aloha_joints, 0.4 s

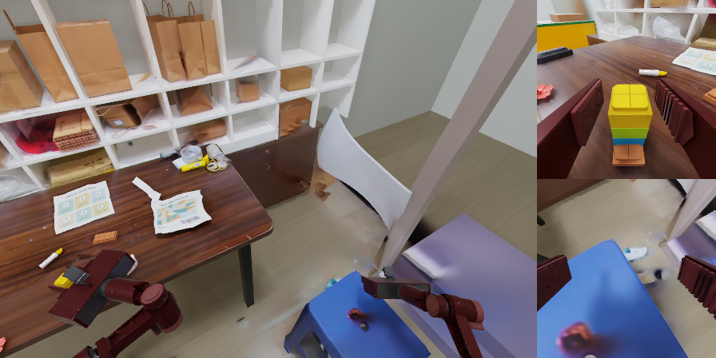R joints 118 -78 -86 -78 18 52 -7, 610 -390 -154, 61 2 -79, -1 -100 -4, 92. L joints 54 81 -43 -84 53 118 -98, 498 505 74, 27 92 -28, 96 -27 1, 44. Base. Camera 182 1 692, 75 -1 -66, -1 -100 1
[0.938, 1.415, -0.753, -1.474, 0.918, 2.057, -1.703, 0.48, 2.062, -1.355, -1.506, -1.354, 0.313, 0.914, -0.119, 1.00, 0.000, 0.000, 0.000]

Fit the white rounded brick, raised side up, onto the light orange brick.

[0.933, 1.425, -0.767, -1.512, 0.942, 2.070, -1.646, 0.82, 2.062, -1.355, -1.506, -1.354, 0.313, 0.914, -0.119, 1.00, 0.000, 0.000, 0.000]
